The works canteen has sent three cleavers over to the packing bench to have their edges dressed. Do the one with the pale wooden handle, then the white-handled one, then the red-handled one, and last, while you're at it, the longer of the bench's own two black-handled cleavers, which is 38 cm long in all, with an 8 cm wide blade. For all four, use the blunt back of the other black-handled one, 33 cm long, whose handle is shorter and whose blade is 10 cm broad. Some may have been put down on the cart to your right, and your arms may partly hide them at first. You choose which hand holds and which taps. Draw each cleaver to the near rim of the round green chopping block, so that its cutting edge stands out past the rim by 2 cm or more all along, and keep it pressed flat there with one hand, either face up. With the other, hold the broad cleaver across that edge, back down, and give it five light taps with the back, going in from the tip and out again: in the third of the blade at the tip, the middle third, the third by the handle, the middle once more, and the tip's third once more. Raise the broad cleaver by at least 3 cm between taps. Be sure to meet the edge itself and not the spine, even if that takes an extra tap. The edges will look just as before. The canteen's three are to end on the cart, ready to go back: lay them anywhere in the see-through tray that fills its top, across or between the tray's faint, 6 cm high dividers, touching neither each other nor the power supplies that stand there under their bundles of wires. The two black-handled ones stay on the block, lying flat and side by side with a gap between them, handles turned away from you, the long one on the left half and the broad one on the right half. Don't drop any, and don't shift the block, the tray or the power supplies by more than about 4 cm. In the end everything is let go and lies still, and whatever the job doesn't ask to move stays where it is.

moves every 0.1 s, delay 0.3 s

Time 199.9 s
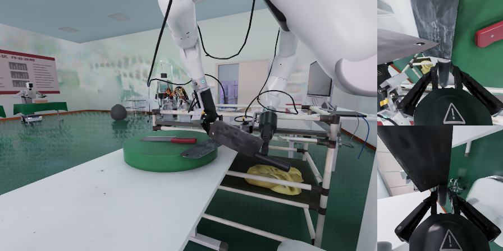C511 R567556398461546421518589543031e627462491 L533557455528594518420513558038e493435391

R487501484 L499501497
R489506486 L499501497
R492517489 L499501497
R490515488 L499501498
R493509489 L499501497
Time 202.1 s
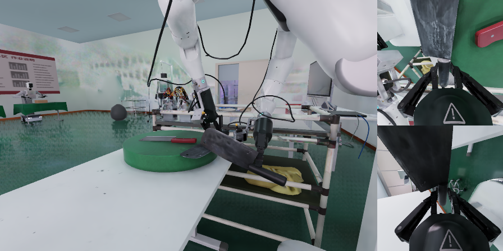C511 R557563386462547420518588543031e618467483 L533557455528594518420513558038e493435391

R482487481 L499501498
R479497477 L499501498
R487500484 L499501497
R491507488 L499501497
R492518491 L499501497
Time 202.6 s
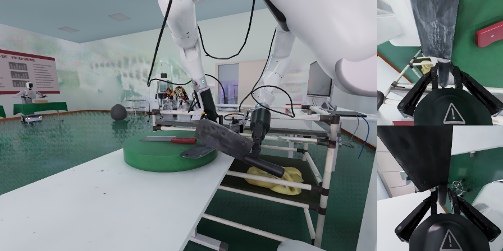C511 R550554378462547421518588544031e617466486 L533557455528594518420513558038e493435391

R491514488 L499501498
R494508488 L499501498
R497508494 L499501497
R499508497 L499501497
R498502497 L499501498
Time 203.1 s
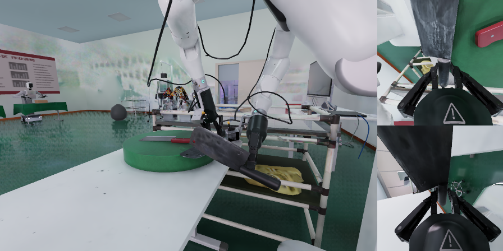C511 R547561374462547421517588544031e612469478 L533557455528594518420513558038e493435391

R499500496 L499501498
R499500498499500500490 L499501497
R499502498 L499501497
R499501498 L499501497
R499502498499500499490 L499501498
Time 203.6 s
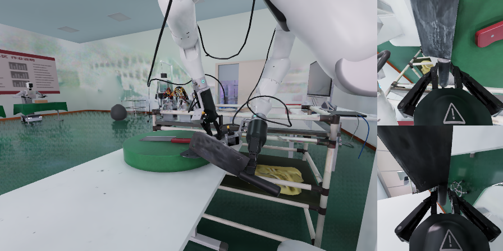C511 R547564374462547420518588544031e610470474 L533557455528594518420513558038e493435391

R500500500500500500490 L499501498
R500500500 L499501497
L499501498
L499501498
L499501498
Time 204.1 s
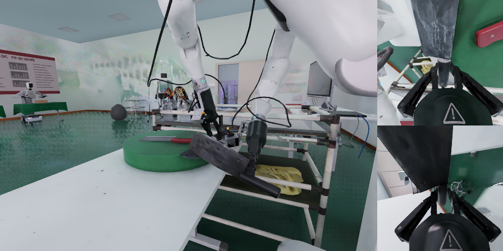C511 R546565373462547420518588544031e609471472 L533557455528594518420513558038e493435391

L499501497
R500493500 L499501497
R500486500 L499501498
R502480500 L499501498
R504478502 L499501498
R512481497 L499501498
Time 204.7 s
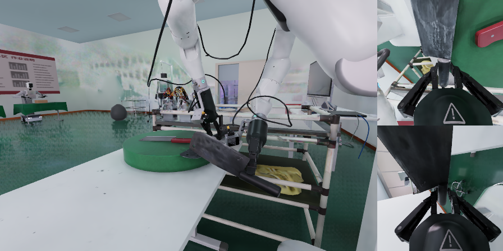C511 R546561372462546420518589543031e611470475 L533557455528594518420513558038e493435391

R519486493 L499501498
R526491489 L499494497
R528492487 L499488497
R518494497502497503490 L492480501500499500490
R508495507504494508490 L486474509502497501490
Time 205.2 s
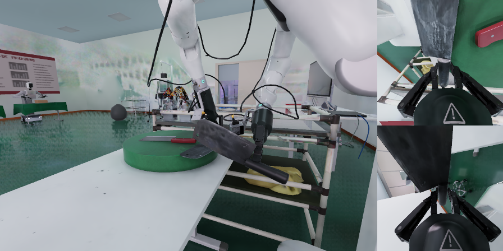C511 R552552369462547420517588543031e617467484 L534557454528594517420514558038e492434391

R494496518506493511490 L477477509502495502490
R490495520506492512490 L470482506501494502490
R489494520506492512490 L463483506501492502490
R490494520506492511490 L463483507502491502490
R489495520507492511490 L463483507502491502490
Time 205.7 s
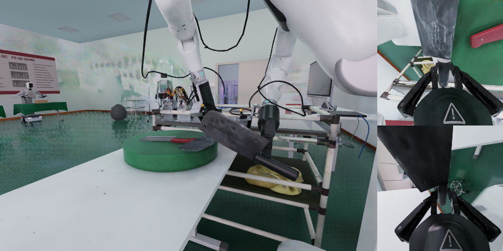C511 R555549373463547420500586551031e619464488 L528549452527595517417514554038e489430388

R489496520507492510490 L464483506502491502490
R489497520506493509490 L463483507502491502490
R488497520506493509490 L462483506502492502490
R487497520506494509490 L462483507502491502490
R486496520506494509490 L462483507502491502490
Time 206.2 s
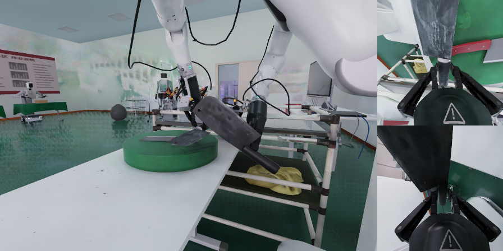C511 R549547384465550420477578558031e614460496 L511543452521596520409511541038e485424383

R487496519506493508490 L462483507502491502490
R486496520507493509490 L461482507502491502490
R485496521507493510490 L461482507502491502490
R485496522507492510490 L461482507502491502490
R483495524508491511490 L461483506502491503490e497494494
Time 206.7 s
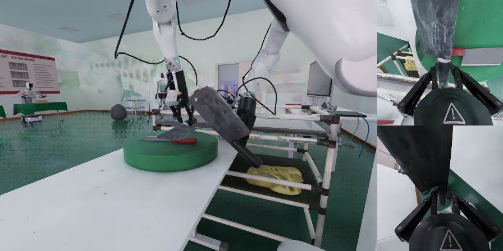C511 R542545394466553422458566563031e608455502 L495538451516596523404509527038e482420378

R481493527509490513490 L461482506503491503490e497494494
R483492525509490514490 L461483506503491502490
R484491524508490513490 L460483505502491502490
R486489522508490513490 L460481508502491503490
R485488522508490514490 L462481508502491503490
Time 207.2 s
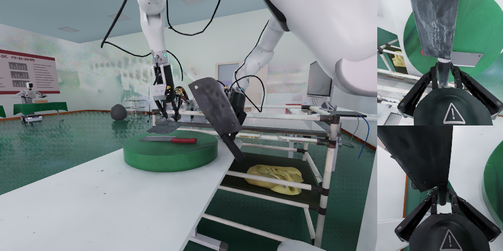C511 R534543405468557424434545561031e603450507 L478533450509596526401506512038e481417376

R486488522508490514490e499492507 L462481507502491502490
R487487522508490513490 L462481507502491502490
R486485524508490514490 L462480508503491502490
R485484525508490514490 L463480508503492502490
R484484526509491513490 L476485508502495502490
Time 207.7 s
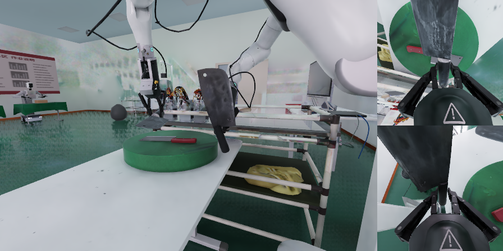C511 R529537415469560426415518550031e601444511 L460527449502596527400503496038e480413377

R484484528510491513490 L490490509502498502490
R483485530510492513490 L497493509
R482487532510493513490 L494493506
R481489533510493513490 L493493504
R481491534510493512490 L493494505
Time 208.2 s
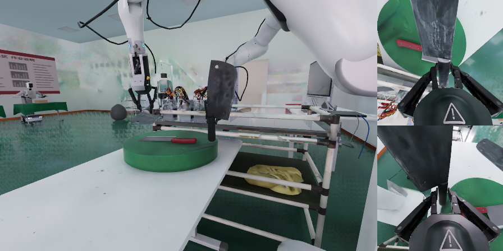C511 R522529428468564430406489533031e600438516 L453524450499596528401502490038e479411379

R482495536510493512490 L494494505
R483497536510493513490 L497495504
R486501534509493513490 L499497502
R487504532509492513490
R490507528508493512490
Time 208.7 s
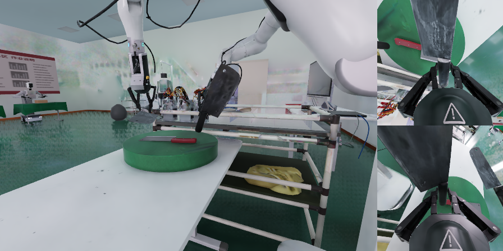C511 R515526444463568436408462513031e601434519 L451522451498596529401501489038e479411379

R492508524508493513490
R493510522508493513490
R495512522509493513490
R494513519509493513490
R495514518509493512490
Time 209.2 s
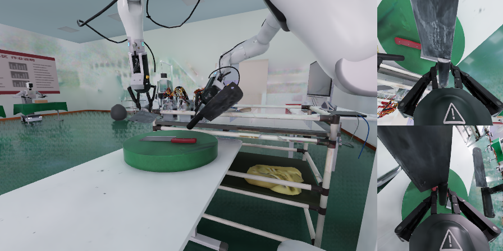C511 R511531458457568441421440488031e604436518 L451522451498596529401501489038e479410379

R493515518510494512490
R491515516511494512490
R489519517513495510490
R487522519514495509490
R482522519515496507490
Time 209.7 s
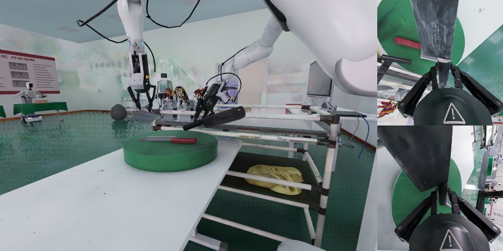C511 R510539466450568447441428464030e607441515 L451522451498596529401501489038e479410379

R479522519515498505490
R474515519516497503490e484502496
R470510521516499501490
R464503522516499501490
R464500521515499500490
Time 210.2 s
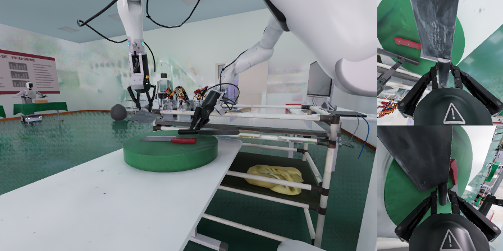C511 R503552475447576462450436441030e604444512 L451522451498596529401501489038e479410379

R464499520513500498490
R463499519512500498490
R465499517510500498490
R468499515509500498490
R478501509505501499490
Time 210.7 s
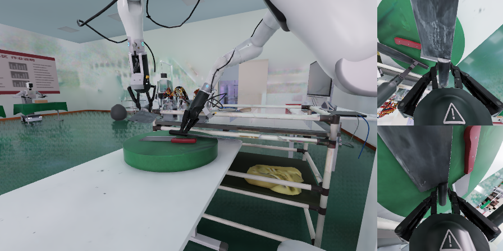C511 R488554485450585482447454429030e588441510 L451522451498596529401501489038e479410379

R487503504
R495502503500500500514
R499502503500500500508
R501502502500501500506
hold
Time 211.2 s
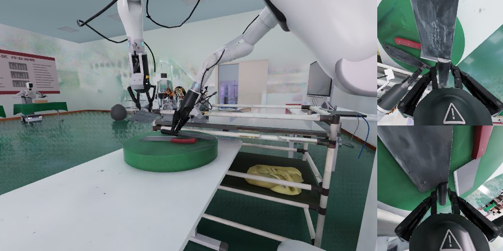C511 R478554489452587488447460425031e577439504 L451522451498596529401501489038e479410379

R499500503
R500500504
R505488504
R509475504
R509471500503496500520
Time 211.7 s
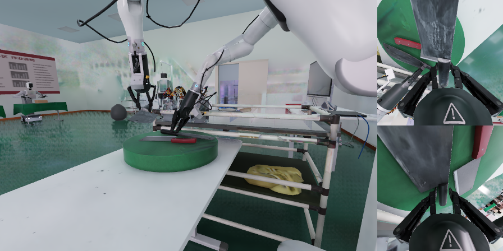C511 R478555489452587488446460426038e577438505 L451522451498596529401501489038e479410379

R510475493504494499520
R509482481503492498513
R507487477502490498500
R508494472501489498500
R507497467501489499500
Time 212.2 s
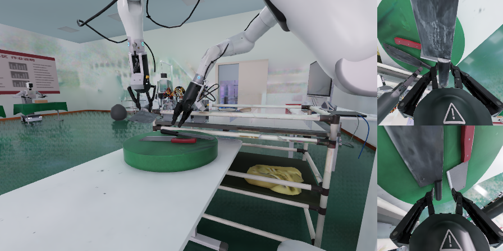C511 R483543484454588487451463421057e579433510 L451522451498596529401501489038e479410379

R507497468501490499500
R505495474501491499500
R503494481501493499500
R502497489501496500500
R502498490501497500500
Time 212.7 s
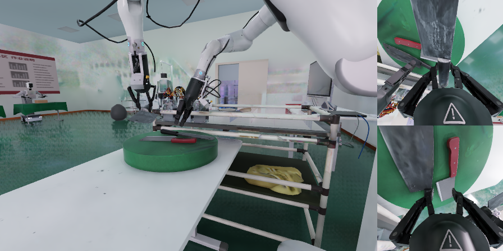C511 R487540470459589481465466413057e576431510 L451522451498596529401501489038e479410379

R502499490501496499500
R502498489500496500500
R500498491500498500500
R501499494500498500500
R501499493500497500500
